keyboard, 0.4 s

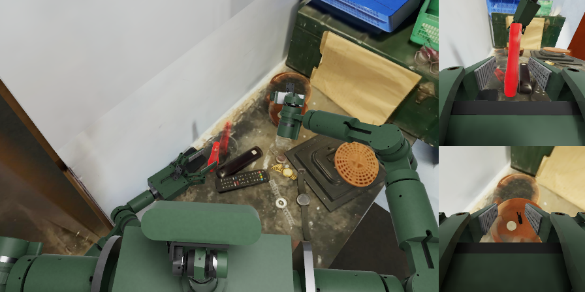R 252 1041 873, 11 75 66, 99 0 -17, 53. L -40 1046 611, 74 14 66, 66 0 -75, 60. Camera 1145, 0 85 53, 100 0 0

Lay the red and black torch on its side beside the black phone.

R> z2 L> d17 f3 w15 z2
